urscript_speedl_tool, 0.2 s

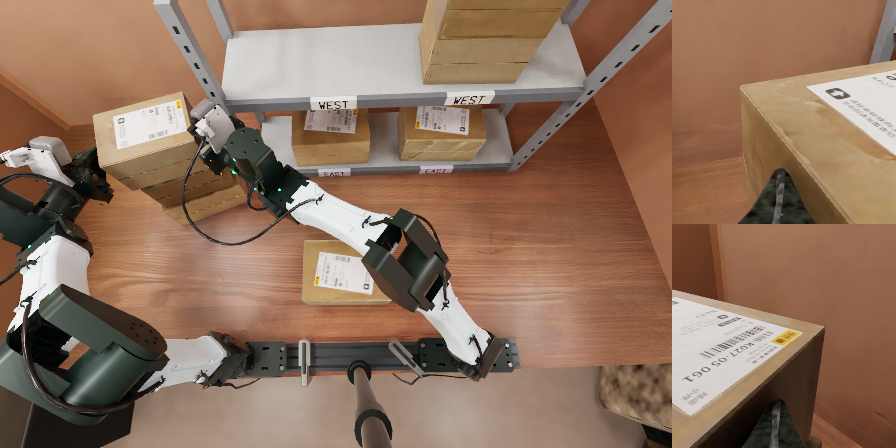R -290 506 384, -78 -2 63, 63 0 78, 0. L -465 497 326, 20 15 97, 98 -2 -20, 0. Camera 786, -4 94 33, 100 4 0

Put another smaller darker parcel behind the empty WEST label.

speedl(in_tool([-0.001, -0.002, -0.001, 0.00, -0.01, 0.01]), a=5) # right
rq_move(255) # right
speedl(in_tool([-0.001, 0.001, 0.001, 0.00, 0.01, -0.01]), a=5) # left
rq_move(255) # left
